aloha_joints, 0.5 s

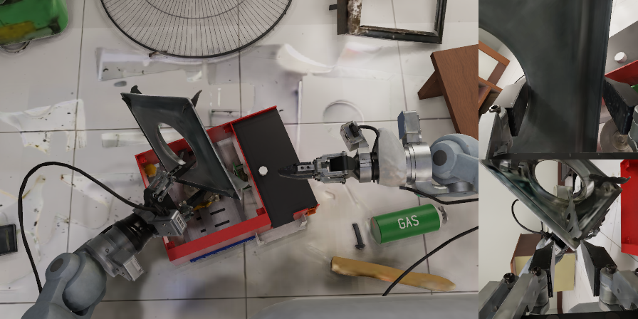R joints -15 37 -65 83 113 -32 -48, 350 -23 309, -2 99 -14, 6 -14 -99, 25. L joints 91 -57 -22 -95 29 -34 10, 370 134 229, 69 -69 -23, -61 -38 -70, 61. Camera 105 62 1183, 30 -1 -96, -2 -100 0
[1.582, -1.002, -0.389, -1.654, 0.507, -0.593, 0.169, 0.60, -0.268, 0.637, -1.141, 1.456, 1.978, -0.556, -0.834, 0.25]

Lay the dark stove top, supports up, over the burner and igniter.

[1.525, -1.144, -0.249, -1.503, 0.686, -0.735, -0.160, 0.19, -0.203, 0.643, -1.238, 1.454, 2.009, -0.520, -0.854, 0.24]
